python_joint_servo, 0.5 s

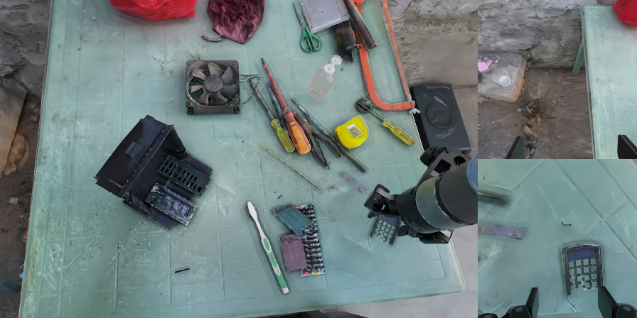R joints -46 -72 -148 -50 90 84, 284 -339 59, 0 0 -100, -65 -76 0, 60. L joints -45 -52 -111 -86 70 41, 371 476 421, 48 -2 -88, -1 -100 2, 87. Camera 218 -12 692, 33 -9 -94, -11 -99 5
right.servo_j([-0.796, -1.251, -2.584, -0.876, 1.575, 1.474])
right.gripper.move(0.060)
left.servo_j([-0.793, -0.914, -1.943, -1.501, 1.217, 0.714])
left.gripper.move(0.087)

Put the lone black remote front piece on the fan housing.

right.servo_j([-0.835, -1.240, -2.640, -0.833, 1.573, 1.340])
